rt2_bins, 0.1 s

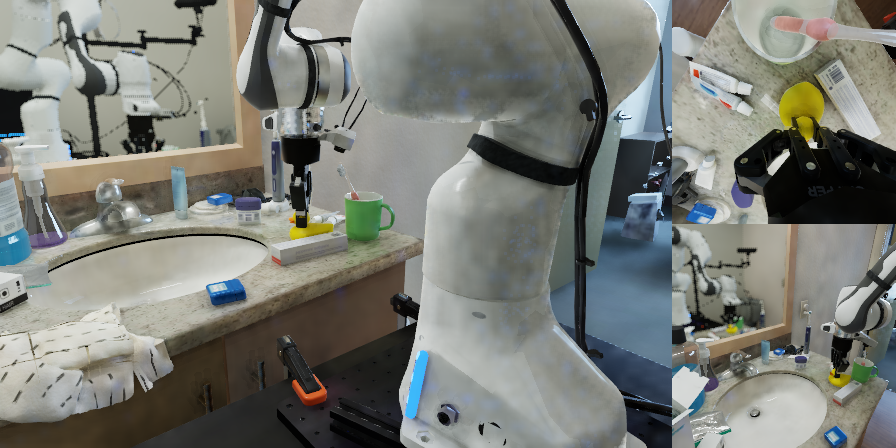R 497 -130 44, 0 0 -100, -75 67 0, 23. Camera -217 347 307, 75 -59 -30, -62 -79 0

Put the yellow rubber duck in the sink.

0 128 128 130 128 128 128 254
